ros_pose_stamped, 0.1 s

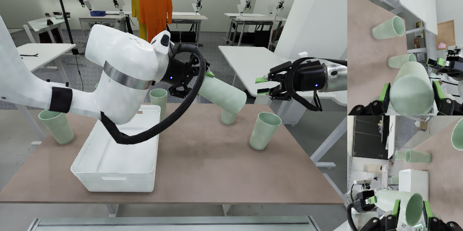R 428 -300 304, 36 85 -38, 0 -41 -91, 40. L 404 -98 323, 33 -82 -46, -1 -49 87, 69. Camera -79 11 576, 78 -2 -63, -1 -100 2
right_pose: {position: {x: 0.4279, y: -0.3000, z: 0.3040}, orientation: {x: -0.826, y: 0.099, z: -0.153, w: 0.534}}
right_gripper: {position: 0.0399}
left_pose: {position: {x: 0.4040, y: -0.0985, z: 0.3226}, orientation: {x: 0.852, y: 0.079, z: 0.148, w: 0.497}}
left_gripper: {position: 0.0692}

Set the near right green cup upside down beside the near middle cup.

right_pose: {position: {x: 0.4283, y: -0.3250, z: 0.2900}, orientation: {x: -0.869, y: 0.090, z: -0.154, w: 0.462}}
right_gripper: {position: 0.0402}
left_pose: {position: {x: 0.4027, y: -0.1042, z: 0.3021}, orientation: {x: 0.889, y: 0.071, z: 0.152, w: 0.426}}
left_gripper: {position: 0.0295}
